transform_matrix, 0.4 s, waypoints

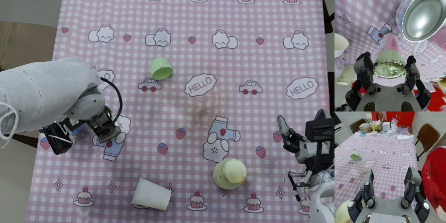R 437 -310 200, 95 16 -26, 17 -99 0, 88. L 430 167 112, 0 0 -100, 83 56 0, 91. Camera 225 -11 924, 28 1 -96, 4 -100 0
right matrix: 0.256 0.170 0.952 0.437 0.041 -0.985 0.165 -0.310 0.966 -0.003 -0.259 0.200; gripper: 0.088
left matrix: -0.559 0.829 0.005 0.430 0.829 0.559 0.001 0.167 -0.001 0.005 -1.000 0.112; gripper: 0.091

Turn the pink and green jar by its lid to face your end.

right matrix: 0.256 0.170 0.952 0.437 0.036 -0.985 0.166 -0.310 0.966 -0.008 -0.258 0.200; gripper: 0.089
left matrix: -0.559 0.829 0.006 0.429 0.829 0.559 0.007 0.168 0.003 0.009 -1.000 0.098; gripper: 0.051
